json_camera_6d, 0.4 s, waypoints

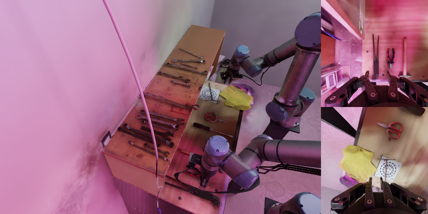R 480 -186 1417, 1 46 89, -100 -4 3, 28. L 203 342 921, 0 68 73, 40 -67 62, 58. Camera 1092, 0 -67 -74
{"right": {"position": [0.480, -0.186, 1.417], "rotation": [-0.053, 0.887, -0.459, -0.999, -0.042, 0.034], "gripper": 0.028}, "left": {"position": [0.203, 0.342, 0.921], "rotation": [-0.918, -0.290, 0.270, 0.396, -0.675, 0.623], "gripper": 0.058}}

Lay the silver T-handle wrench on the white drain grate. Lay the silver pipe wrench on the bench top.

{"right": {"position": [0.496, -0.195, 1.397], "rotation": [-0.053, 0.886, -0.462, -0.999, -0.042, 0.035], "gripper": 0.028}, "left": {"position": [0.203, 0.335, 0.913], "rotation": [-0.920, -0.286, 0.268, 0.392, -0.674, 0.626], "gripper": 0.059}}
